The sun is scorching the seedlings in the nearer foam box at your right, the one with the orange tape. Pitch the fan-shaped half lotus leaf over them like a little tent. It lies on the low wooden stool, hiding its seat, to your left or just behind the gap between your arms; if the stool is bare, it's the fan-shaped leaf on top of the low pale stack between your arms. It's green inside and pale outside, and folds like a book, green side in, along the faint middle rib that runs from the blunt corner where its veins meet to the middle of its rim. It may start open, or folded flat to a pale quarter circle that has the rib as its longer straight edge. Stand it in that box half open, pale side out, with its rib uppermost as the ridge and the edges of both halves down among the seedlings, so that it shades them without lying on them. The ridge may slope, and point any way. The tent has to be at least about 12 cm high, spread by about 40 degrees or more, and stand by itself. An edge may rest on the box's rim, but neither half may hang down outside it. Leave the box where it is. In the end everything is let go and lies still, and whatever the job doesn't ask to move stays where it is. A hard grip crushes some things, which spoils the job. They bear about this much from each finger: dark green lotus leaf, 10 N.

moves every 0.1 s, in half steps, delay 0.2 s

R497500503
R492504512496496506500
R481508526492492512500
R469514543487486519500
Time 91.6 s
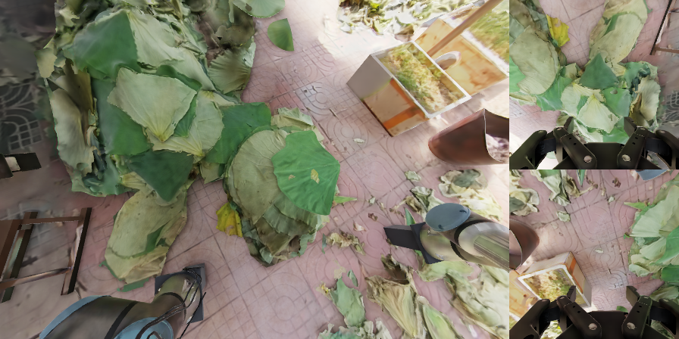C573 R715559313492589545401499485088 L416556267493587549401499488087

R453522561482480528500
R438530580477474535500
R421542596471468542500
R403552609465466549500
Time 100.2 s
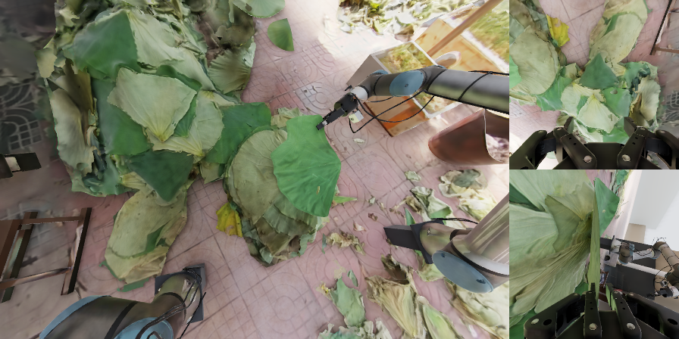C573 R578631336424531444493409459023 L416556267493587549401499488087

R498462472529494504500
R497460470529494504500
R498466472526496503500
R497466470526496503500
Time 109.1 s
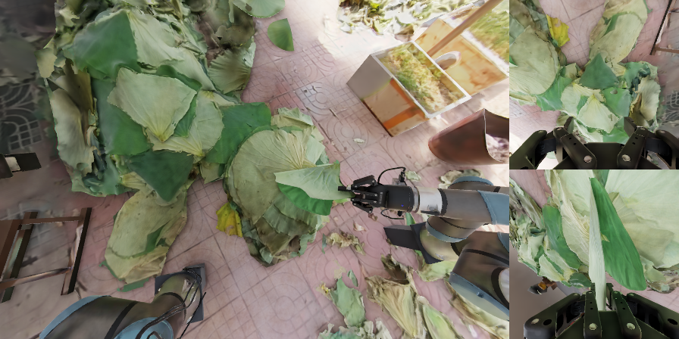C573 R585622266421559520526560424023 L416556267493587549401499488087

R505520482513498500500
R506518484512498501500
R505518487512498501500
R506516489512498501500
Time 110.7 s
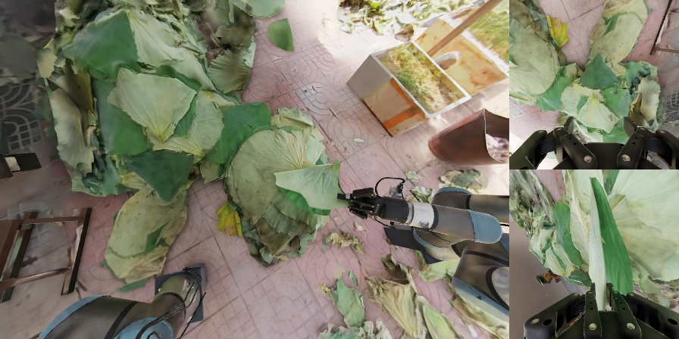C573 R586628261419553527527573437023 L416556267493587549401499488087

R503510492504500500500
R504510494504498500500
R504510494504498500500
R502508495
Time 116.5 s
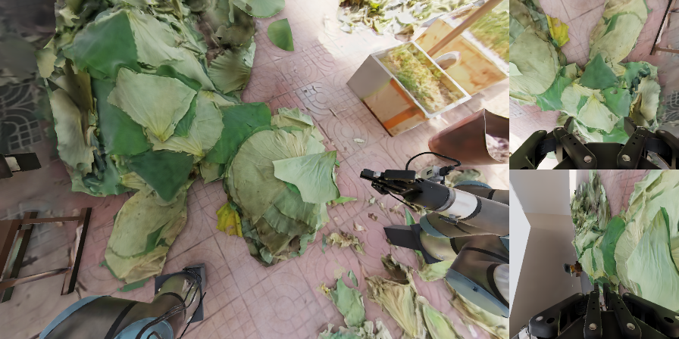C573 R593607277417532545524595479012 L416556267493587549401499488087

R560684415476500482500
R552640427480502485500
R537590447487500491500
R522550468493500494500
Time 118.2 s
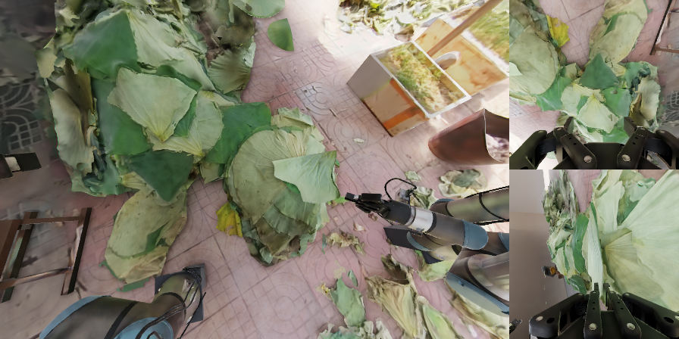C573 R602637264420545540533588467012 L416556267493587549401499488087

R498498501500500500521
R500498500500500500508
hold
hold
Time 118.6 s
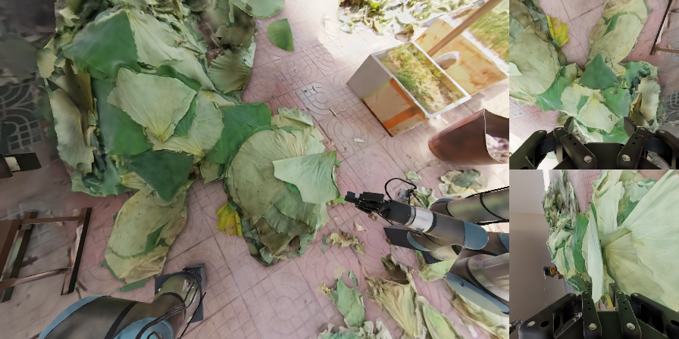C573 R602637264421545541533588467033 L416556267493587549401499488087

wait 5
R491508504
R482514508
R475520512
R469524514
R466526516499500503500
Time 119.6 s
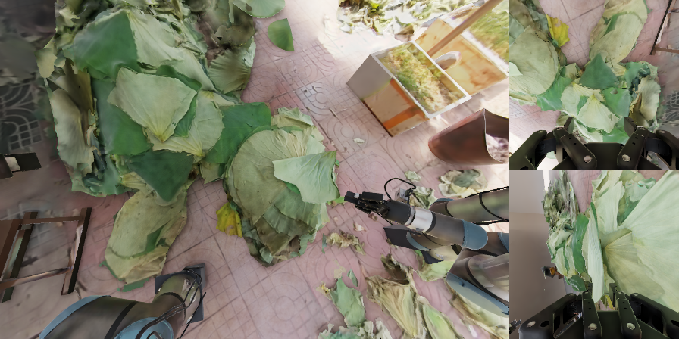C573 R601637265421545541533588467032 L416556267493587549401499488087

R468526517
R466526518
R465526519
R466524518
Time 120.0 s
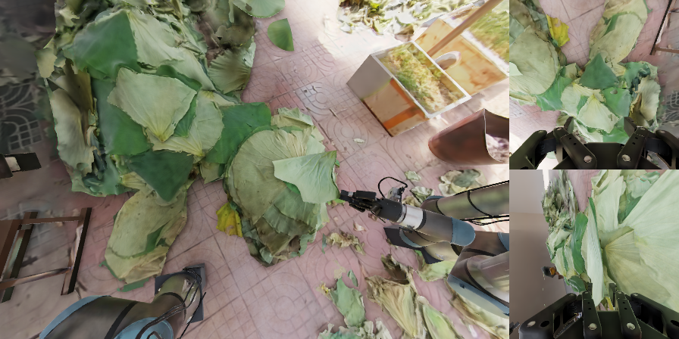C573 R598640266420545540533588466032 L416556267493587549401499488087

R466514518496502500500
R466504518489504501500
R466492518484506499500
R467480520479506498500
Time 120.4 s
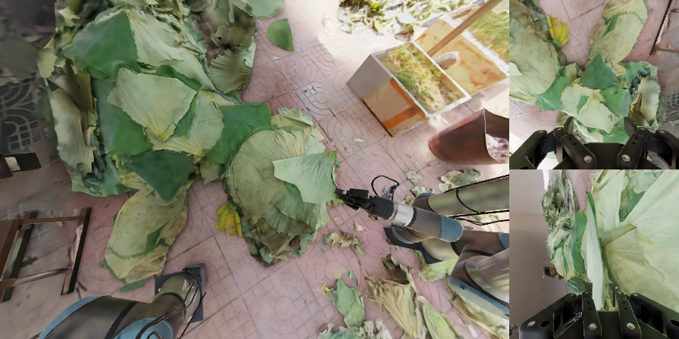C573 R594643269420545540532588465032 L416556267493587549401499488087

R465480520479506498500
R464482521482504499500
R473488517488502499500
R479492512493502499478
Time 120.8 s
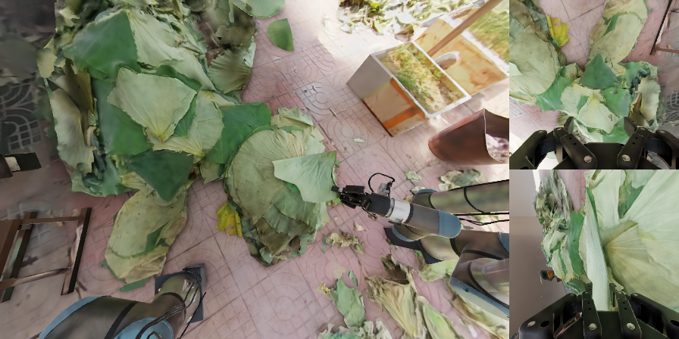C573 R590641270421548539532585458032 L416556267493587549401499488087

R488494508496500500479
R493496503497500499479
R495496503
R496498502500500500491
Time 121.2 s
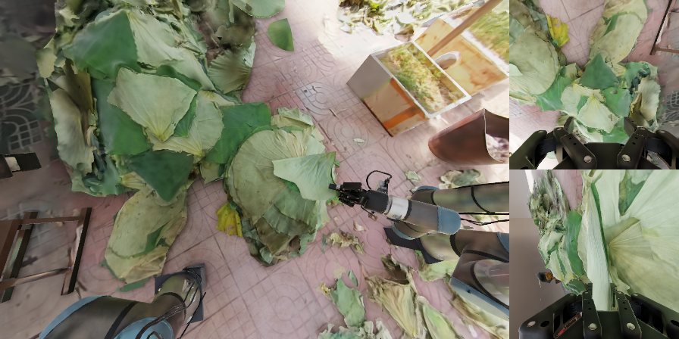C573 R588640272422550537532583455020 L416556267493587549401499488087

hold
hold
hold
hold
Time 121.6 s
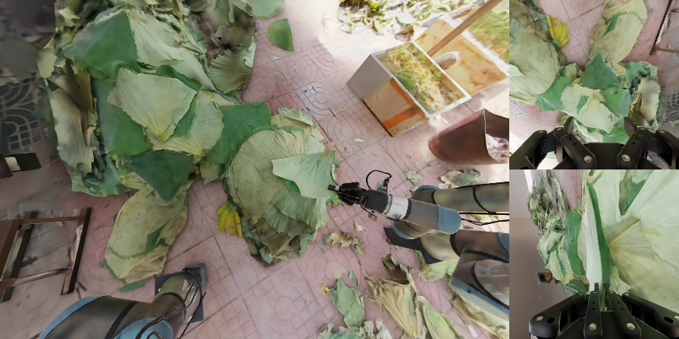C573 R587640272422550537532583454011 L416556267493587549401499488087

hold
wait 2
R499490503511498506500
R497478503524498513500
R494466507533496520500
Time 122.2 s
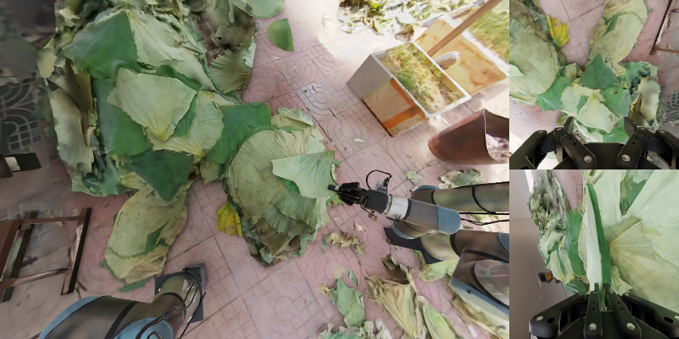C573 R587640272422550538531584455011 L416556267493587549401499488087

R493458508542496525500
R491454509545494526500
R493452508548494526500
R493452508548494526500
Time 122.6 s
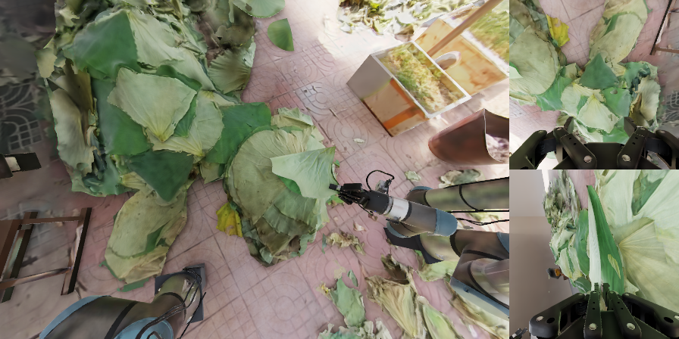C573 R586637273418539542526590466011 L416556267493587549401499488087

R493452508550494527500
R494464507538496520500
R498476505526498514500
R499486503515498509500
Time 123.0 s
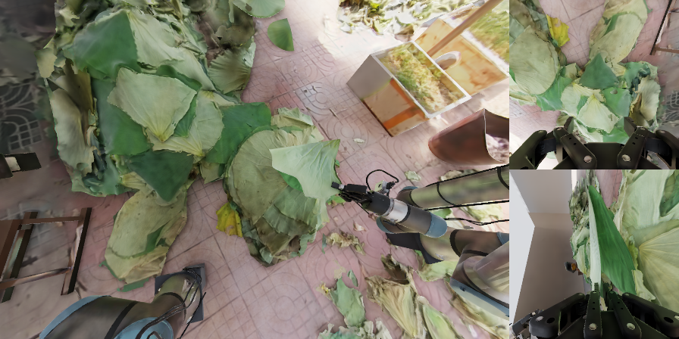C573 R585630274413519546515598487011 L416556267493587549401499488087

R499492503506500504500
R499496503
hold
hold
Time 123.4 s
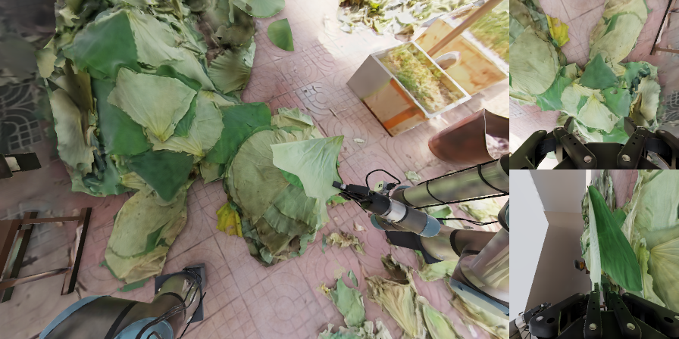C573 R585629274413513547511599493011 L416556267493587549401499488087

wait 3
R502490504
R501462513503502501500
R506422523503504503500
R513378534504506505500
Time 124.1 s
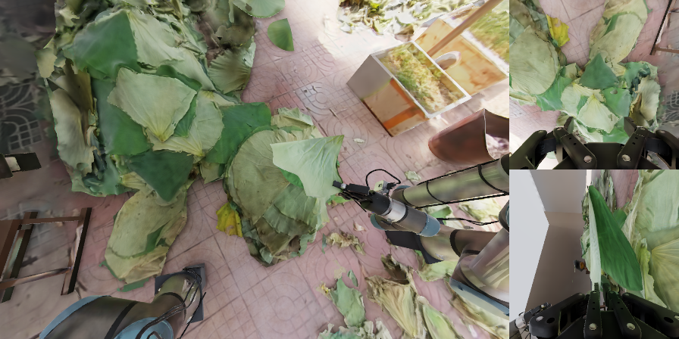C573 R585628275413513547511599493011 L416556267493587549401499488087

R524340537507508506500
R534314535507508506500
R545306526507510506500
R551316516507510506500
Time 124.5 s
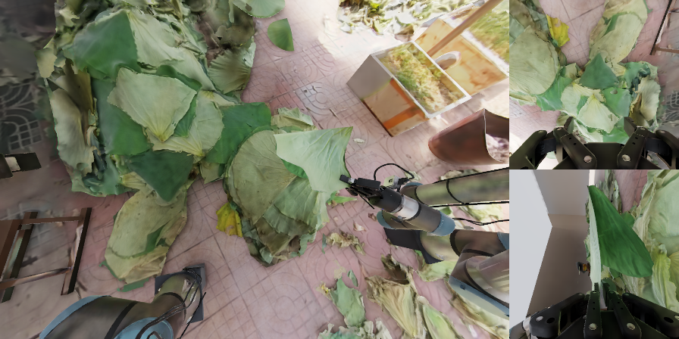C573 R586615279414511549510599495011 L416556267493587549401499488087

R552340507507508506500
R544380500504506505500
R530422497503504503500
R519456498
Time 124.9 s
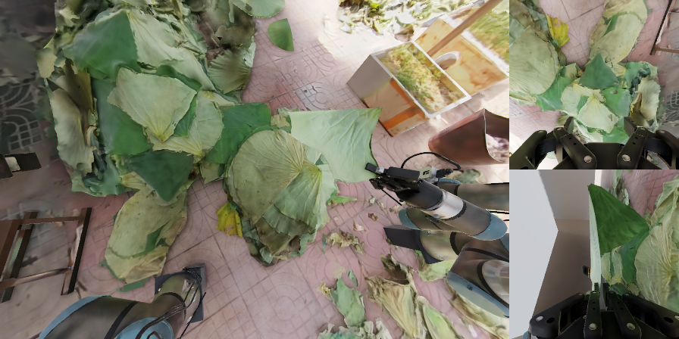C573 R591593281415507553507600498011 L416556267493587549401499488087

R510478498
R506490499
R504496498
hold
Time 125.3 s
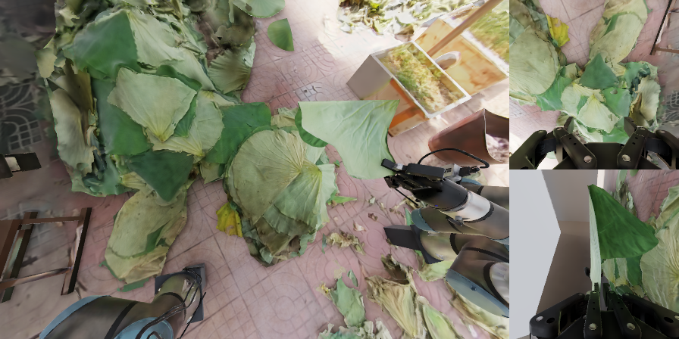C573 R594586281416506554506600499011 L416556267493587549401499488087

hold
hold
hold
hold
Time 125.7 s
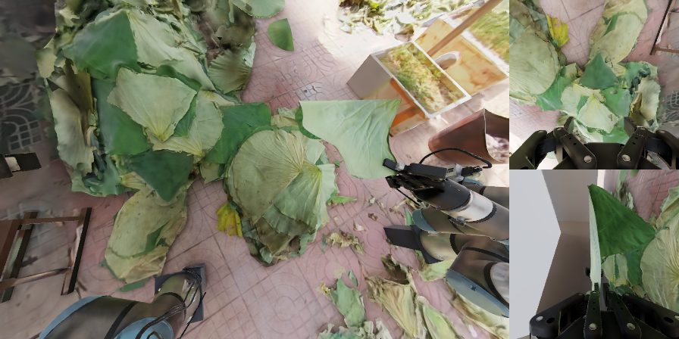C573 R595585281416506554506600499011 L416556267493587549401499488087

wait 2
R500500515500502500500
R502502556500512500500
R509502619501524497500
R522504699501540497500
R545504777500556496500
R542504738501548497500
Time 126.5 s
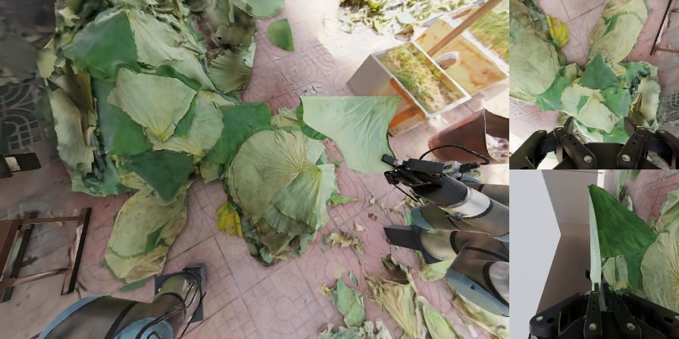C573 R595586290419506559507600499011 L416556267493587549401499488087

R573506790500560496500
R559506717501546497500
R600508778500560496500
R581508714501546497500
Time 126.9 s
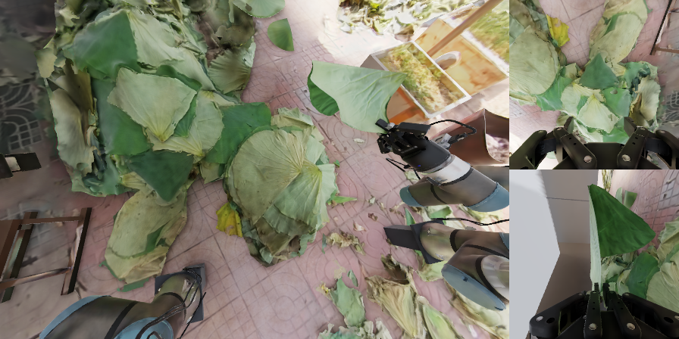C573 R601586321435507575508600497011 L416556267493587549401499488087

R635510781500562496500
R610508718500550496500
R672512780499568494500
R639510715500552496500
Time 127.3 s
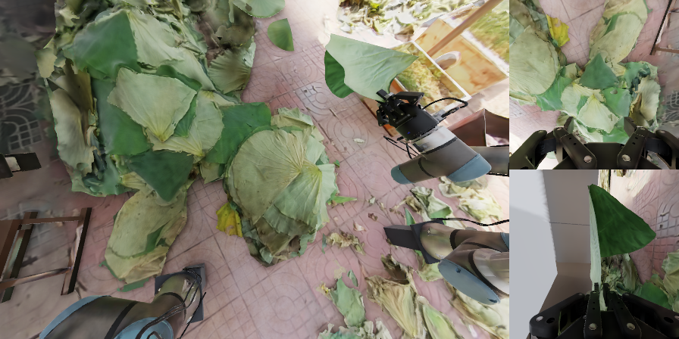C573 R611587347451508587508600496011 L416556267493587549401499488087

R709516769499570494500
R667512705498554496500
R740518748497572495500
R692514686498556496500
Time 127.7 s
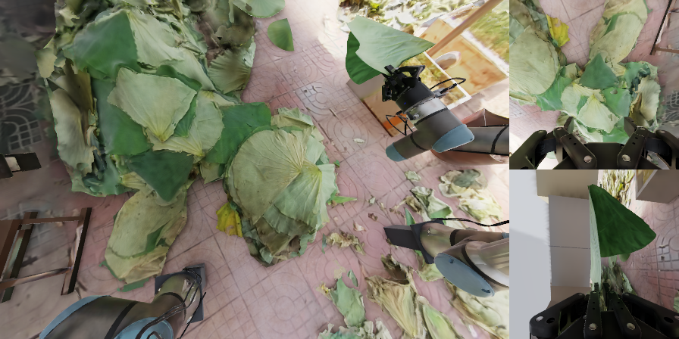C573 R633589381477509597509599493011 L416556267493587549401499488087

R766518718497572495500
R712514662500556496500
R785520683499570494500
R723516635497554495500
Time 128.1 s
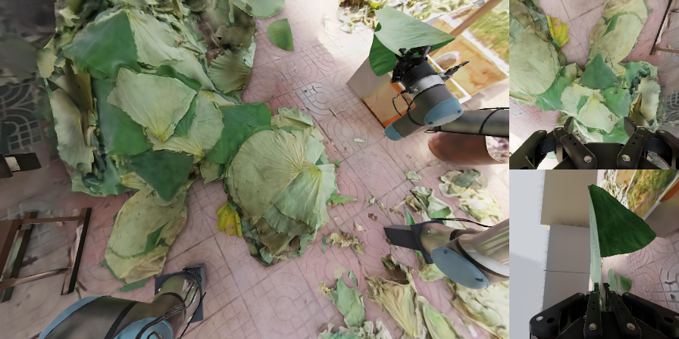C573 R659590406504510599509599490011 L416556267493587549401499488087

R790520646497568495500
R725516605497552495500
R786520608497566495500
R720516575497550495500
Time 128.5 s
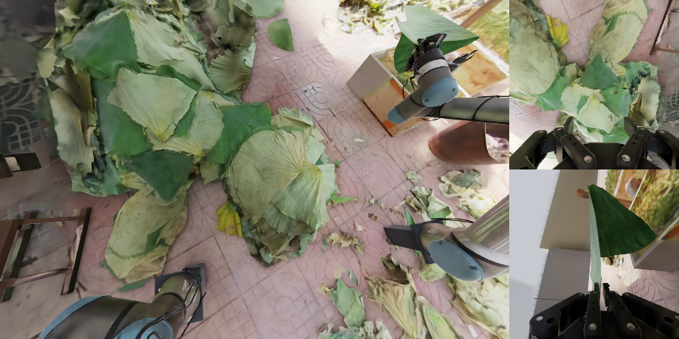C573 R686592422526510596508599488011 L416556267493587549401499488087

R771520571497562495500
R705514548498546496500
R745518543497554495500
R763520530496558495500
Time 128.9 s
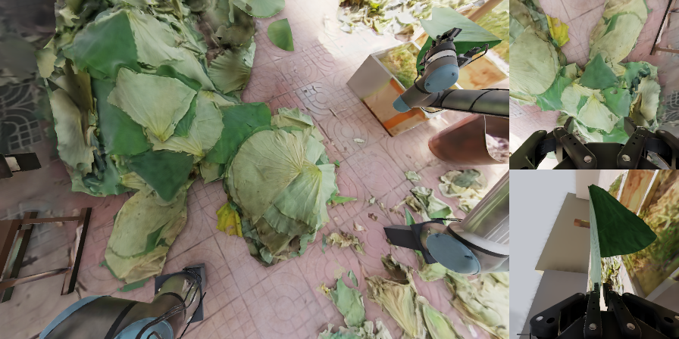C573 R715594432548510587507599485011 L416556267493587549401499488087

R712516521497546497500
R712516510497546497500
R683514501497540497500
R649512497498534496500
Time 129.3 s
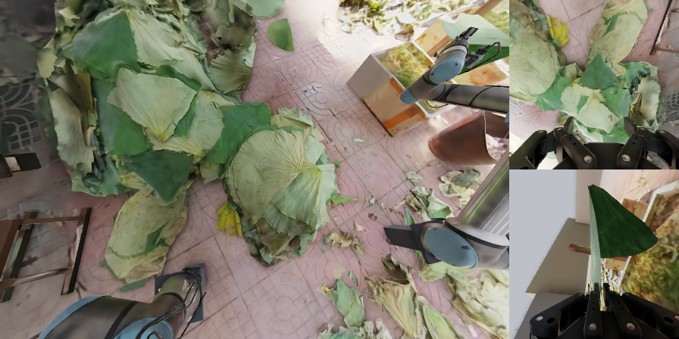C573 R744596437566510575506598482011 L416556267493587549401499488087

R605508498499524498500
R563506497499514498500
R533502500500508500500
R515502500
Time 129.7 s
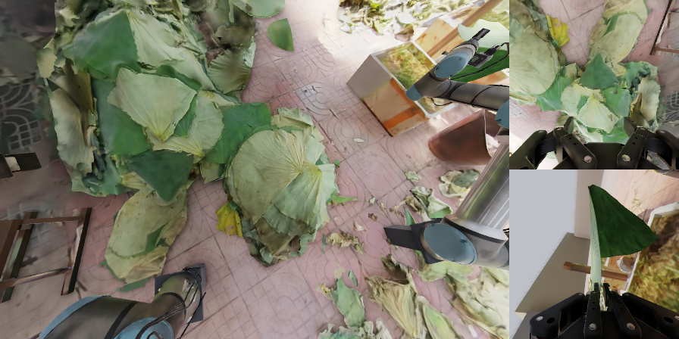C573 R762598437576509564504598481011 L416556267493587549401499488087

R507502501
R504502500
hold
hold
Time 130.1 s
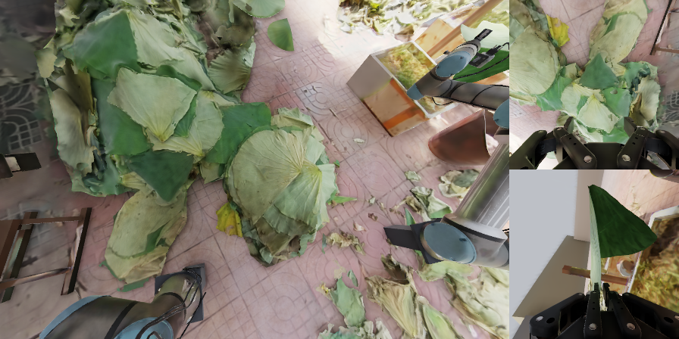C573 R765598437577509563504598481011 L416556267493587549401499488087

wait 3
R498512501497500499500
R498524501497498497500
R498534501494498496500
R497530499494498496500
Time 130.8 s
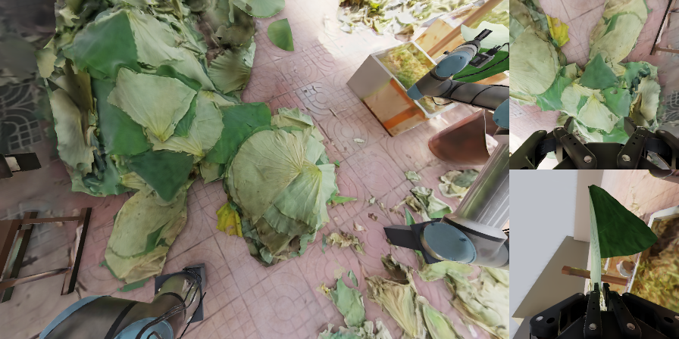C573 R766598437578510562503598481011 L416556267493587549401499488087

R499534498494498496500
R499538498494500496500
R499544498494500496500
R500536500495500498500
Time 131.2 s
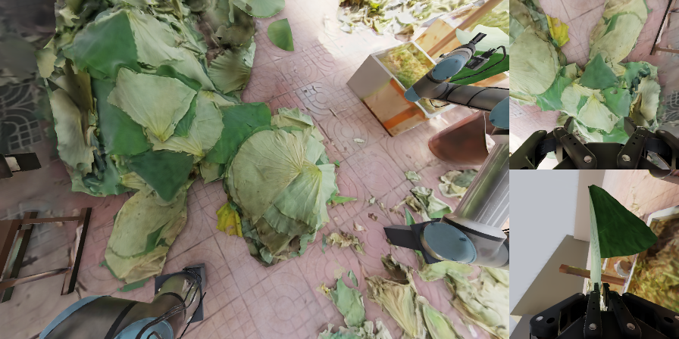C573 R765602437577510563505597478011 L416556267493587549401499488087

R496538502494500496500
R495538503494498496500
R493536503494498496500
R484532508492498497500
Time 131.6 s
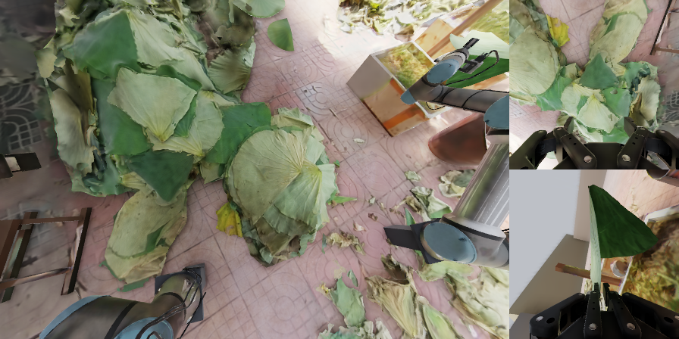C573 R766607437578511562506597476011 L416556267493587549401499488087

R477528513492498497500
R474524514492498497500
R474520514492498497500
R474518514492498497500
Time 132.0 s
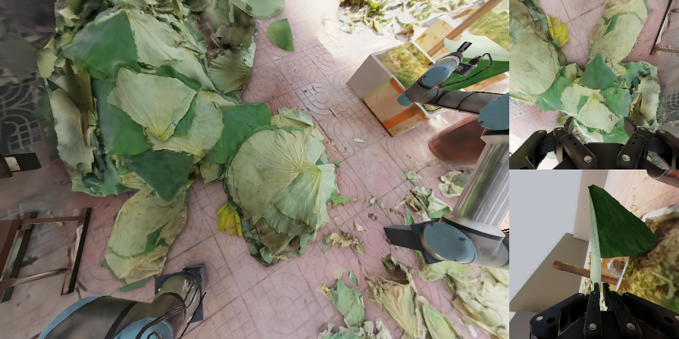C573 R764611438577512562508596473011 L416556267493587549401499488087

R475516514492498497500
R475514514492498497500
R477512513494498496500
R478512510494498496500
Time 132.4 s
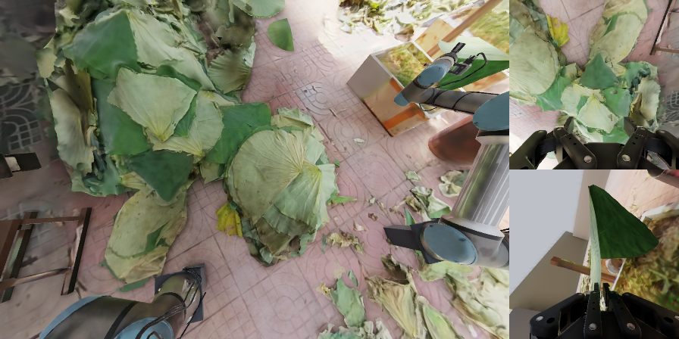C573 R761613439577513563509595470011 L416556267493587549401499488087

R480510509494500496500
R484510508
R485508507
R487508506497498497500
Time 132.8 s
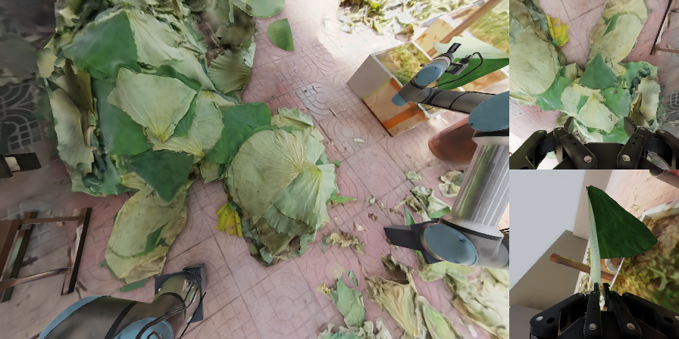C573 R759615440577513563510594468011 L416556267493587549401499488087

R487508506
R487508506497498497500
R487506506
R489506505
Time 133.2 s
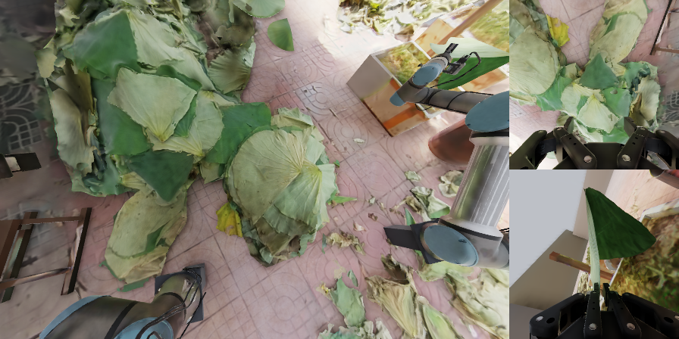C573 R758616441577513563511594466011 L416556267493587549401499488087

R491504504497498497500
R491506504
R490504502
R490504502
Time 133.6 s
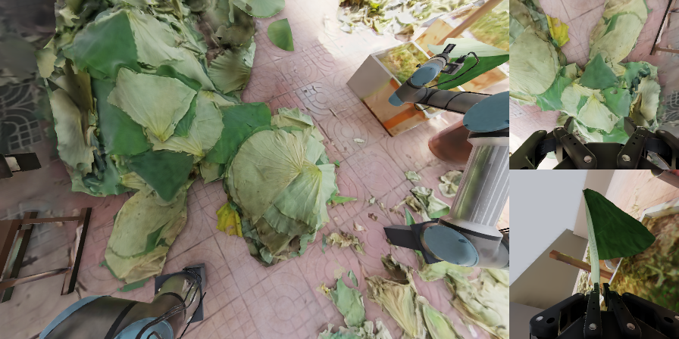C573 R757616442577513563512593466011 L416556267493587549401499488087

R490504502497500497500
R491504504
R491506504
R491506504
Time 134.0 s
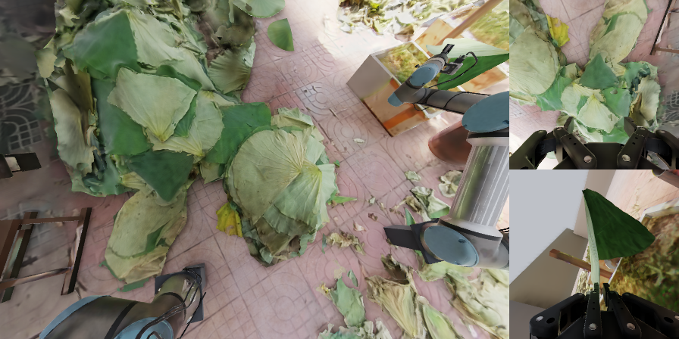C573 R756617442577513563513593465011 L416556267493587549401499488087

R491506504497498499500
R491504504
R493504503
R495502503
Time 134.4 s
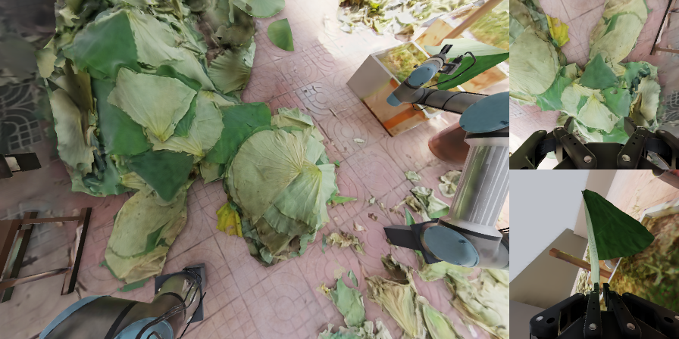C573 R755618442577513563513592464011 L416556267493587549401499488087

R496502500
hold
hold
hold
hold
